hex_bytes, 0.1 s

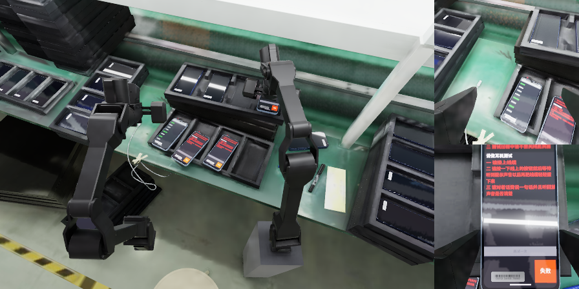R 181 659 606, 14 89 43, 95 0 -31, 73. L -254 589 508, 2 64 77, 100 1 -3, 86. Camera 866, -2 85 53, 100 2 0

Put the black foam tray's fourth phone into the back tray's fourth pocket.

81C7F984C8037CE7FC50A800800800800800800000
